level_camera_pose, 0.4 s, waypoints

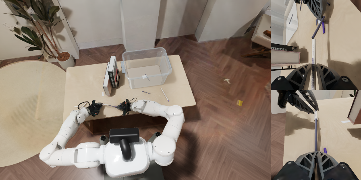R -165 1327 539, -85 50 16, 19 0 98, 4. L -301 1296 553, 54 58 61, -11 77 -63, 8. Camera 1360, 0 88 47, 100 0 0
R459832385415550516519500598004 L425824388554558561489577437008

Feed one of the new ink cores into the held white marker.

R458833385415551517520500598000 L425824388554558561489577437000
